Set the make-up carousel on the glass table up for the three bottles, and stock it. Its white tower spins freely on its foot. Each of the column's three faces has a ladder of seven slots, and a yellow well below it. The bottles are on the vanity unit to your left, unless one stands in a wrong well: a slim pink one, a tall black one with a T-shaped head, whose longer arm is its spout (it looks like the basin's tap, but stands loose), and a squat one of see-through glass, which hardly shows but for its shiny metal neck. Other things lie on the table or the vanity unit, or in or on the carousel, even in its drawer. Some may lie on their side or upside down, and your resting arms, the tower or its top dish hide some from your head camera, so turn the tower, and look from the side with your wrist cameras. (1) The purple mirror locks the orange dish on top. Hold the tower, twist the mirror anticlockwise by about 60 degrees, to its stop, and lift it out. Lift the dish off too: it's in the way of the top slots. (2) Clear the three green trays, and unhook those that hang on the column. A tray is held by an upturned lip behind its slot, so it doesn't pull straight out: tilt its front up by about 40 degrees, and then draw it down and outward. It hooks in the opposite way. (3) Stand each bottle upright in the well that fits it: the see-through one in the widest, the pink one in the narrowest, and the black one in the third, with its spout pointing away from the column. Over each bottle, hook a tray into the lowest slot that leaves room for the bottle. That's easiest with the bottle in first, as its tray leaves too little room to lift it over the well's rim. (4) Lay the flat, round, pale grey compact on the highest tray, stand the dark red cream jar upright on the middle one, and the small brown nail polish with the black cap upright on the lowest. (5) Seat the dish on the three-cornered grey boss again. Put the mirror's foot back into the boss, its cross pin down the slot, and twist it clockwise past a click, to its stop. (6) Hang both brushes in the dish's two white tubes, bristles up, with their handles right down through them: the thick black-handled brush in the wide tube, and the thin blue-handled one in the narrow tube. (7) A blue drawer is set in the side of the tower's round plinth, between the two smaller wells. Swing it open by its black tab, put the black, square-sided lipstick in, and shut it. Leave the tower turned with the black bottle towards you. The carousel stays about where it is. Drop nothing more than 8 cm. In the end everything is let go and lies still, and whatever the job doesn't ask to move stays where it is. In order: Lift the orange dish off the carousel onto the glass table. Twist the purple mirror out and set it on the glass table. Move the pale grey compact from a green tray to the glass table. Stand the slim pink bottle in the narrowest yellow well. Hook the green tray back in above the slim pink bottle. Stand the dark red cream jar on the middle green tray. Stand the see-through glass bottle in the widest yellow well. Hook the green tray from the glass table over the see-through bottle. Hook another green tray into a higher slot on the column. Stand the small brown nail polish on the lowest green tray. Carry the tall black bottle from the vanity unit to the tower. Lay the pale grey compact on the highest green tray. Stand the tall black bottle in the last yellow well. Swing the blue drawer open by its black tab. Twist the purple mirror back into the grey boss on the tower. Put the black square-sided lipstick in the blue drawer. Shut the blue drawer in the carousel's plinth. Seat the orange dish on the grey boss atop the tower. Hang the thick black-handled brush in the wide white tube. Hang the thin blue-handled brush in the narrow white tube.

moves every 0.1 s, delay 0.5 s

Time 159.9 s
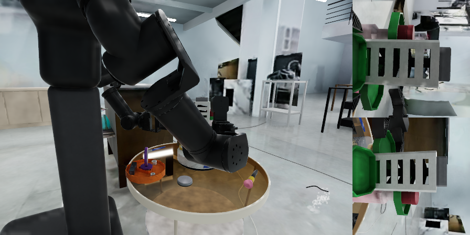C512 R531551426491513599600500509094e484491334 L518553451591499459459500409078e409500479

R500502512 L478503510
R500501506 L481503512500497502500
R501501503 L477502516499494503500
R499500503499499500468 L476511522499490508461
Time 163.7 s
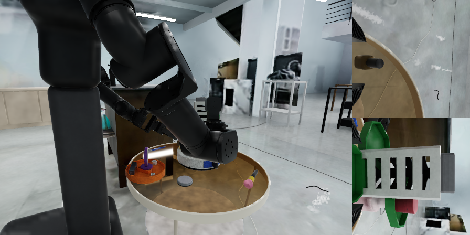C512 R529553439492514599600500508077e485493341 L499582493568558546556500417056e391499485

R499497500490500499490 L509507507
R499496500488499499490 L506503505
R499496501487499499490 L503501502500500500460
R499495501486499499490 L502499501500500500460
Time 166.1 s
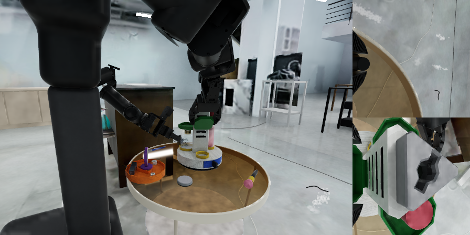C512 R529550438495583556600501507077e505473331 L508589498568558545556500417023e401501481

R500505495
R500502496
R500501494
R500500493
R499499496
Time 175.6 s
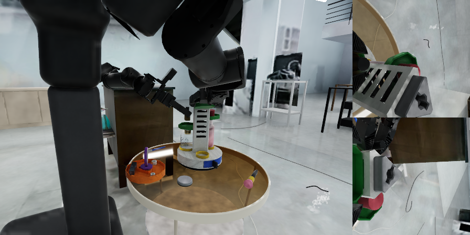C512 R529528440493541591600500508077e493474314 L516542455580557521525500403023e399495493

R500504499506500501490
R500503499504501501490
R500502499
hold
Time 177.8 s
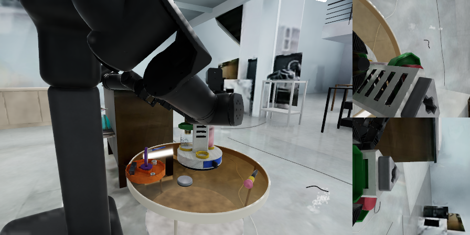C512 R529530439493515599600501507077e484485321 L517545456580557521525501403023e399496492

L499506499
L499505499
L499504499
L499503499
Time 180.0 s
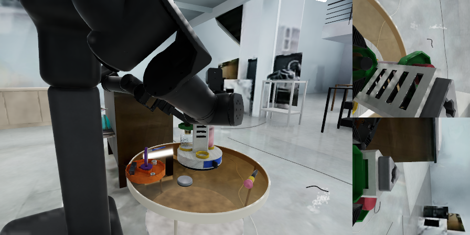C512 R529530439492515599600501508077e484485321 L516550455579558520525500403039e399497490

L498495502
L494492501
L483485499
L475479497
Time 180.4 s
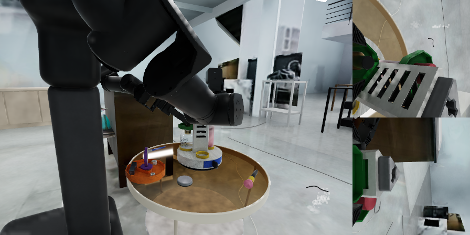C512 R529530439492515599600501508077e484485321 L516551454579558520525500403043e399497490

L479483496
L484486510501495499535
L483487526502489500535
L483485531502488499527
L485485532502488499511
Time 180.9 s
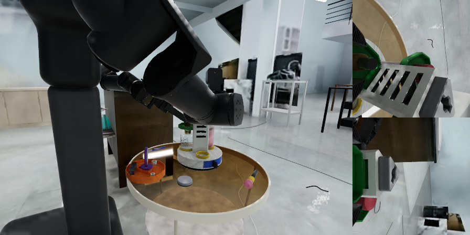C512 R529530439492515599600501508077e484485321 L513548454579558520525500403043e396496492

L485487534502487500500
L486487535502487499500
L491490525502491499500e487500497
L490490525502491500500e486501495
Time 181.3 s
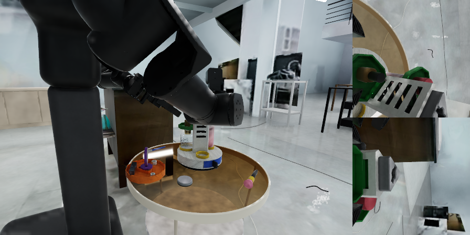C512 R529530439492515599600501508077e484485321 L503541459576558528533502406072e390494494

L487489530501489500500
L486487535502487499500
L490490526502490499500
L490490525502491499500e489501493
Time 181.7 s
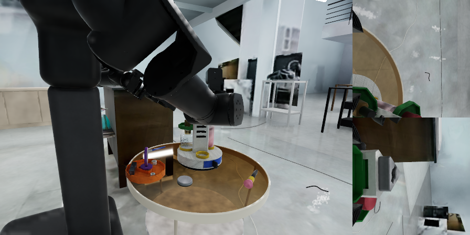C512 R529530439492515599600501508077e484485321 L497537471571557542549504413078e385493496

L487488531502489500500e486502490
L484487535502487500500
L489490525501490499500
L490490525502490499500
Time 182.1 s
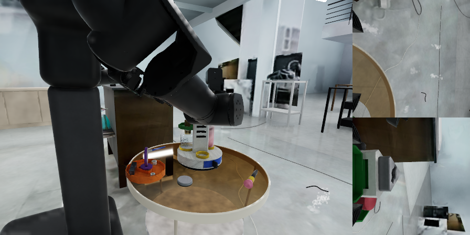C512 R529530439492515599600501508077e484485321 L492534481564556552560506420078e381492495

R500500500501501500490 L487488531502488500500e490504486
L486486535502487499500e489506482
L488490525501491499500
R500500500500503500490 L488490526502491500500
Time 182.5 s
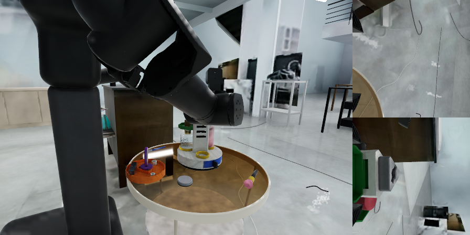C512 R529530439492515599600501508077e484485321 L487530493555555563571508431078e376493492

R500500500500504500490 L486488530503488500500e496506483
R498500500500504500490 L485486535503487500500e496509476
L488492524501490500500
R498500500500504500490 L488490527502490499500
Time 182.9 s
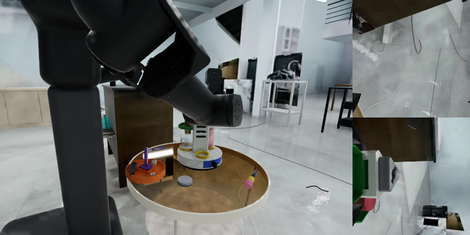C512 R529530439493514599600501507077e484486320 L482527504545554571581509442078e373494488

R498500500499506500490 L486488530502489499500e502507483
R497500500499507500490 L484486535503487499500e505509477
R498500500500505500490 L487491525502490500500
R498500500500506500490 L486490525502491500500
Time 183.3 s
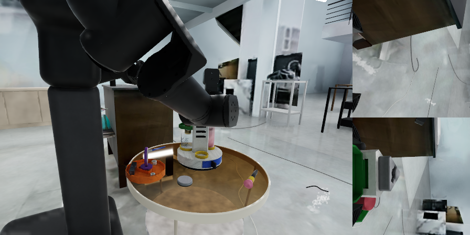C512 R528530439498514599600501502077e482486319 L476523514534552578588511455078e372496482

R497500500500508500490 L484488529502490499500e506506484
R496500501500509500490 L482485534503489499500e510508479
R497500501500506500490 L486490523501492499500
R497500501500506500490 L485489523502493499500
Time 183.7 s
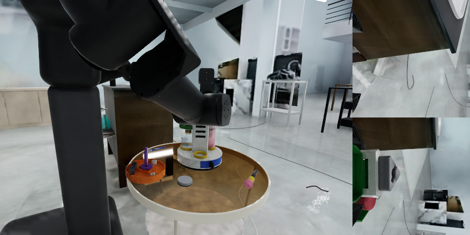C512 R528530439506514599600500494077e480485316 L471520525522550584594512468078e373498476

R496500501500509500490 L482487526502492499500e505503491
R495500501500510500490 L477485531502491499500e507504489
R497500501500506501490 L484488522502494499500
R497500501500506501490 L483487521502495499500
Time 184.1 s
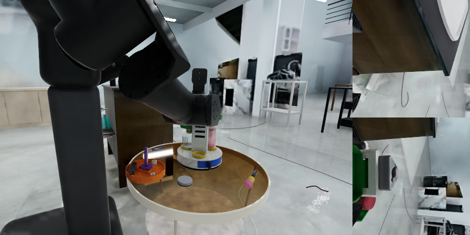C512 R527530439517514598599500483077e477486315 L465516536511548587597513480078e375500471

R498500501500509500490 L480486524502495499500
R495500502500510500490 L474484529503494499500e499500497
R496500501500507500490 L481489520502496500500e502502494
R497500501500506501490 L480489518502496499500
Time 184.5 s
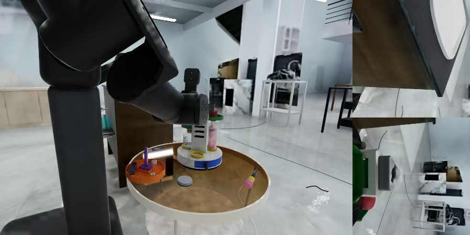C512 R526530439528514595596500472077e473486313 L457513545503547588599513490078e376501468

R497500502500508501490 L477487521502497499500
R496500502501509500490e484508505 L471485525502497499500
R497500502501507500490e487507505 L478488519502498499500
R498501501500506501490 L478488519503497500500
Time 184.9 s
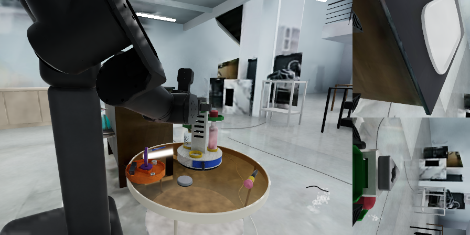C512 R525530440539514591592499461077e470488313 L450509553498545589599512496078e375501469

R498500501500506500490 L475487521502497499500e493497501
R498500501500507500490 L471484524503497499500e492497502
R498500501500505501490 L477488518502498499500
R498500501500503501490 L478489517502498500500
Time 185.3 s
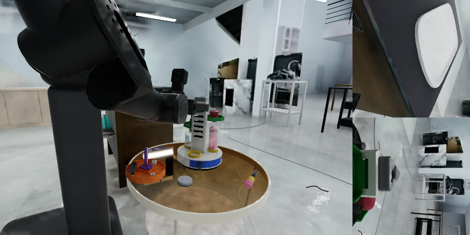C512 R524530440549514586587500451077e465490315 L441505561495544590599511500078e373500469

R498500501500503500490 L475486521502497500500
R498500502500504500490 L471485525503497500500
R498500501500503500490 L478488519502498499500
R498500501500502500490 L477489518502497499500
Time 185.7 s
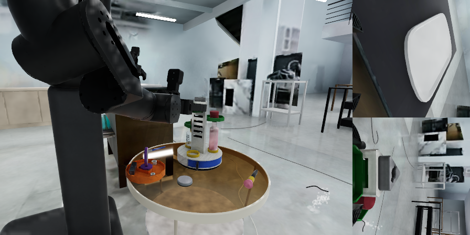C512 R524530440556514582582500443077e462492316 L432501568493542590599510503078e369499470

L474487521502497499500
R499501501500502501490 L470486524502497500500
L478488518502498500500
L478489518502498500500
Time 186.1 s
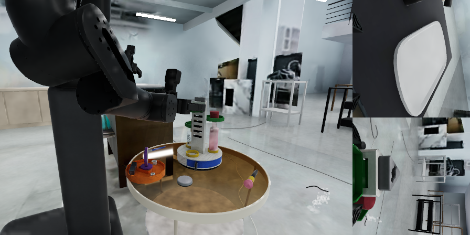C512 R523530441560514579580500439077e460493317 L423497576491540591599510505078e366497472

L475489521502498499500
L469487525503496500500
L477490518503497500500
L478491519503498499500
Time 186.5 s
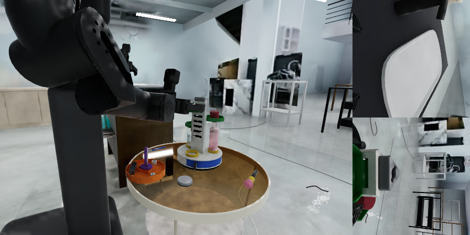C512 R523530441562514577578500438077e460493318 L413493583489539591599508508078e363495474

L475492522503498499500
L469490526504496500500
L479492518503497500500
L479494519504498499500
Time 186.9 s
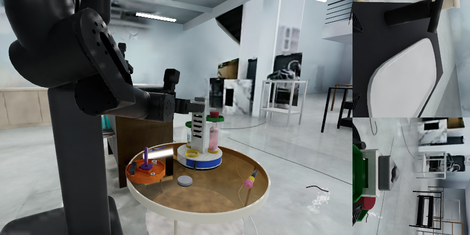C512 R523530441562514577578500437077e459493318 L404490591487537592599508511078e360492476

L476495523505498499500
L469497526505497499500
L479496519503498499500
L479497519503497500500
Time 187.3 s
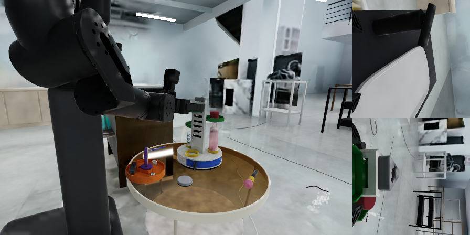C512 R523530441562514577578500437077e459493318 L395488599485534593599507514078e357490478

L477497524505498499500
L473499526506497499500
L479499519504497500500
L483499516503498499500
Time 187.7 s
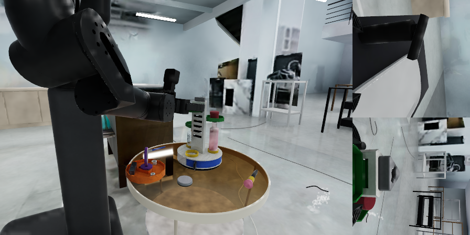C512 R523530441562514577578500437077e459493318 L386488607483530594599504516078e355488479

L485496516504499499500
L485497515504498499500
L489497512503498499500
L492497510
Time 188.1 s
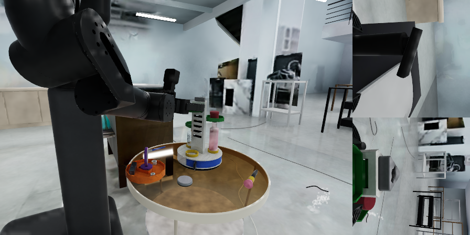C512 R523530441562514577578500437077e459493318 L377488616481525595598503519078e355487481

L494496508502500500500
L494495507503500500500
L493496507
L494496507502499500500
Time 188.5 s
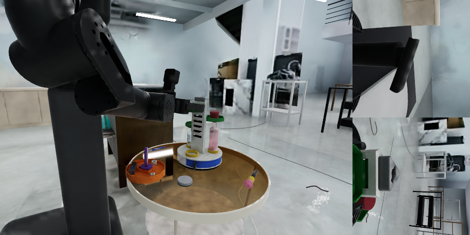C512 R523530441562514577578500437077e459493318 L371489621479521595598501521078e355487483

L495495507
L497495505
L498495503
L499495502
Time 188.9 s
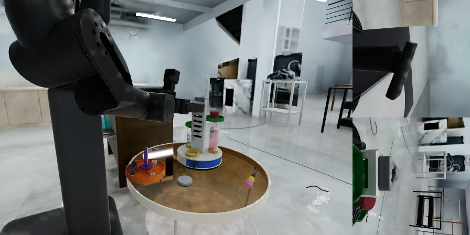C512 R523530441562514577578500437077e459493318 L368489624479520596598501521078e355486484

L500495501
L500495501
L500495501
L500495501
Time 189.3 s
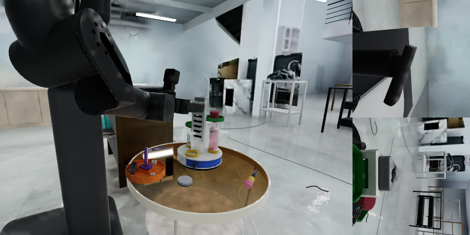C512 R523530441562514577578500437077e459493318 L367489626479519596598501522078e355486485

L500495501
L500496501
L500497501
hold
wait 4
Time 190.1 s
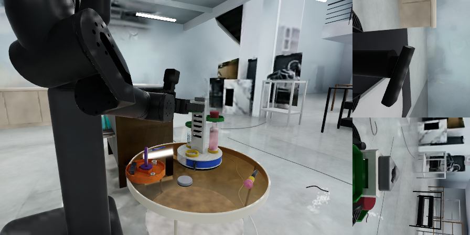C512 R523530441562514577578500437077e459493318 L366489626478518596598500522078e355486485

hold
R500500500500500500518 L500500505501499500500
R500500500500500500518 L499500510
R497498497501500500515 L498503520
R496495493501500499507 L496504528
R488495483 L495505526
R482492475 L496506521
R486494481 L498506512
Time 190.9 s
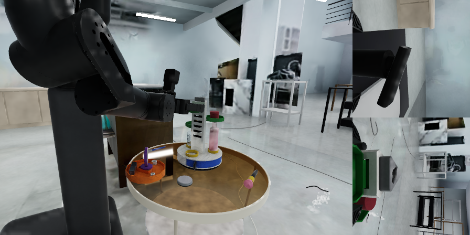C512 R523531441562515577578500437082e459493318 L366488627478517596597500523078e356485487

R489501482498500502500 L499504506
R488505477495499503500 L500503504
R490518475490498506492 L500501503500499500460
R496526479487497508492 L501501501500499500460
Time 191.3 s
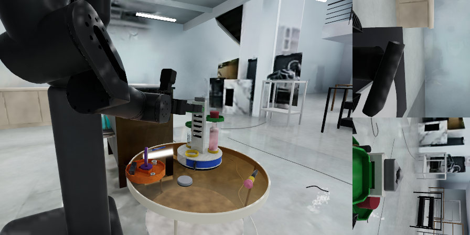C512 R519530437562515577578500438095e458491314 L364488637477517596597500523078e359483494

R501515488492498504493 L501502500499500500460
R501515489492498504500 L500502499499500500478
R498524486489497507500 L500502499500500500486
R501515489492498505500 L500502499500500500486
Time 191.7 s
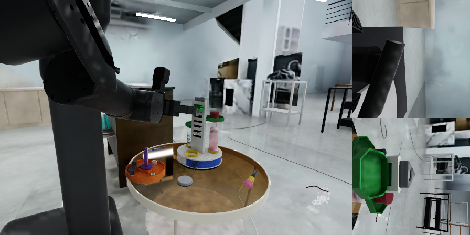C512 R513534428560522577579500439094e457486306 L363489640477517596597500523076e360482497

R502514490492498505500 L500501500500500500486
R501522486488497507500
R503515489491498504500e504498499
R503514491492498504500e503500501
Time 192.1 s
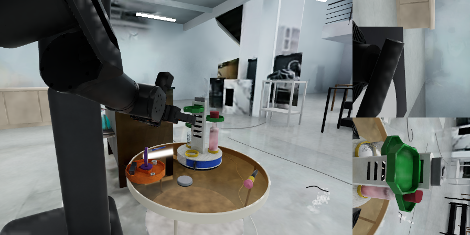C512 R511544421554540574581498442086e460481302 L364489640477517596597500524048e361482497

R500523487489497507500
R503515490492498504500
R505515489492498504500
R501525485488497507500
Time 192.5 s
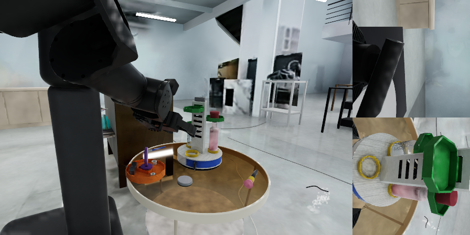C512 R510554416546556568584498446086e464479301 L364489640477517596597500524048e361482497

R504517489491498504500
R504515492493498504500
R499519491491498506500
R502518490491498505500
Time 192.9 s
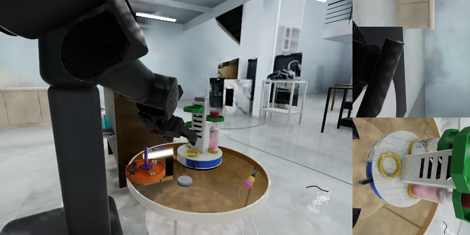C512 R509562411538569562586498449086e466479301 L364489640477517596597500524048e361482497

R503508497496499502500
R503507497497500502500
R501509497496499503500
R502509497496499502500
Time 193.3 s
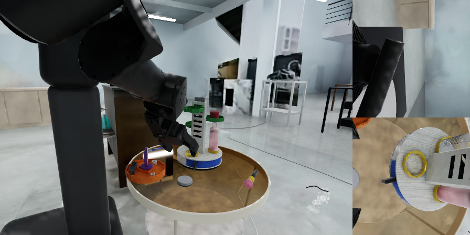C512 R508571405529580552588499453086e470480304 L364489640477517596597500524048e361482497

R503506498497499501500
R502505498497499501500
R503504499498500501500
R502504499498500502500
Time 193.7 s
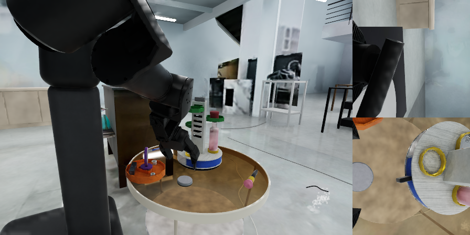C512 R508577402524586545589500454086e472481306 L364489640477517596597500524048e361482497

R501505498498499502500
R503503500
R503501501e497504503
R502499502e497504502
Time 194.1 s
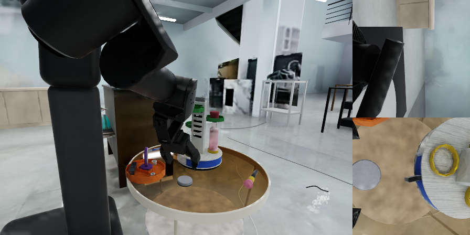C512 R508580400521589541590499456086e474482308 L364489640477517596597500524048e361482497

R502498502
R502497503
R503497503
R503498502
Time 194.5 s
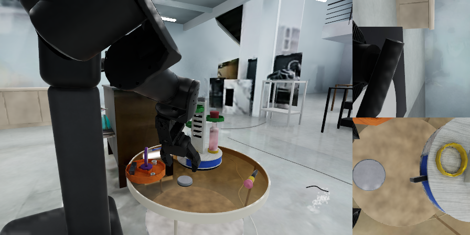C512 R507582399518591538590501457086e474483310 L364489640477517596597500524048e361482497

R503498502
R503497502
R503498502
R503498502
R503498502
R503498502
R503498502
R503498502
R502499501
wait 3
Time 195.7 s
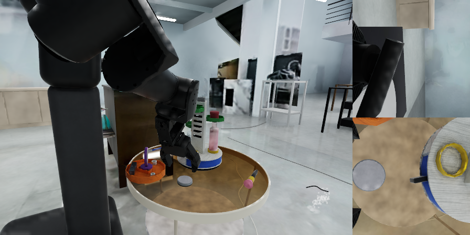C512 R507582399518591539590501457086e474484310 L364489640477517596597500524048e361482497

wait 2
R501504503 L500498500
R503508505499500500500 L500495500
R503515506 L500491500
R504517506 L500488500
R502516505 L499485500
R502512504 L499484501
R501510503 L499487501
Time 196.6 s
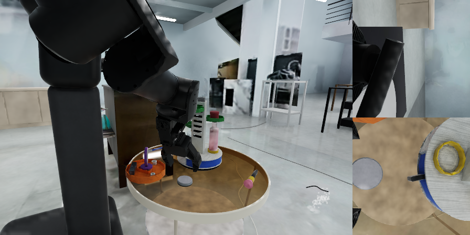C512 R508583400519590539590500456086e474484311 L364489640477517596597500524048e361482497

R501509502 L500489501
R501508503 L500490501
R501508503 L500489501
R500506502 L499490501
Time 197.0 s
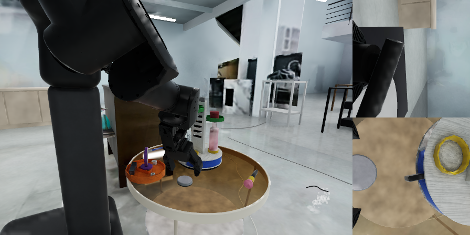C512 R510589402518591538590500457086e474487315 L364488640477518596597500524048e360481497

R499505501 L499491501
R500505501 L499492501
R500504501500500500460 L500493501
R499502500500500500460 L500493501
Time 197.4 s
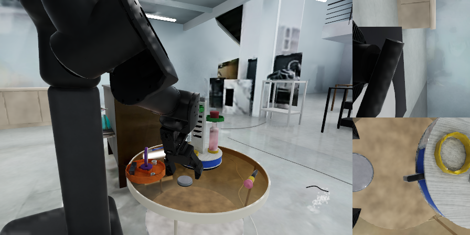C512 R511592404518591538590500456086e474489317 L364486640477518596597500524048e360481497

R499501500500500500461 L500495501
R499501499500500500479 L500495500
R499501499500500500486 L500495500
R498501499499500500486 L500495500
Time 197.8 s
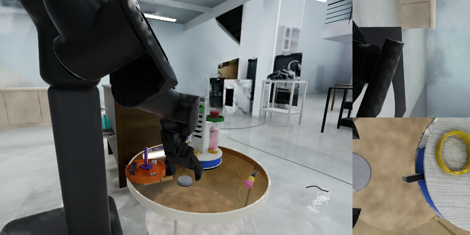C512 R511594404518591538590500456083e474490319 L364485640477518596597500524048e359481497

R498501498499500500486 L499497501
R498501499 L499497501
R498501499 L499497501
R498501499 L500496500
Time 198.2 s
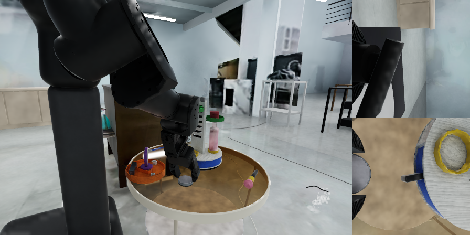C512 R511594404519590539590500456057e474490319 L364485640477518596597500524048e359481498

R498501499 L500495500
R498501499 L500496501
R499501499 L500497501
L500497500
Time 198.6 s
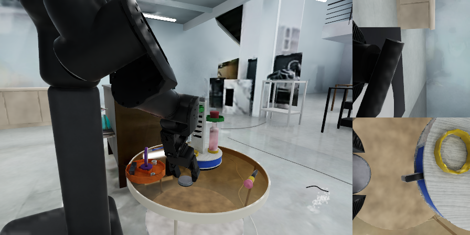C512 R511594404519590538590499456057e474490319 L364485640477518596597500524048e359481498

L500497500
L500497500
L500497500
L500497500
